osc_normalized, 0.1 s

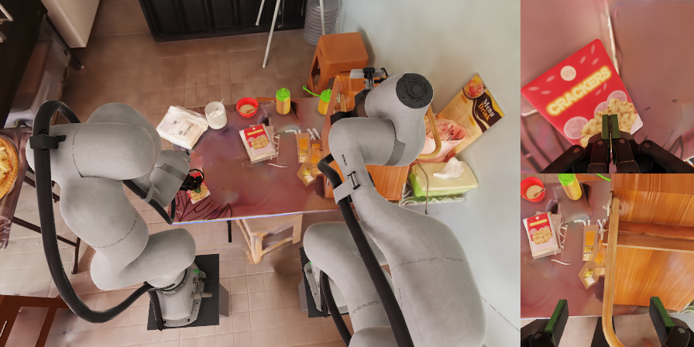R 344 -325 410, 49 1 -87, 1 -100 0, 85. L 349 220 17, 4 -33 -94, 0 -94 33, 0. Camera -182 -32 1103, 47 -1 -88, -7 -100 -2

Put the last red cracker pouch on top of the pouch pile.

[0.000, 0.000, 0.000, 0.000, 0.000, 0.000, -1.00, 0.003, 0.066, 0.000, -0.006, 0.000, 0.000, 1.00]
